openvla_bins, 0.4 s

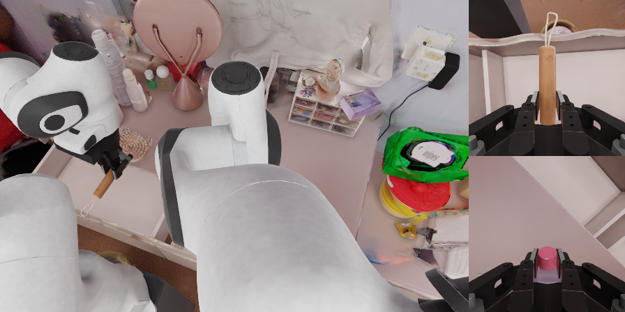R 7 17 764, 2 39 92, -93 35 -13, 23. L -298 34 807, -10 64 76, -91 -36 19, 21. Camera 951, 0 -48 -88

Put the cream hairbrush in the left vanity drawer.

137 199 95 115 145 145 0 125 132 125 128 92 60 1
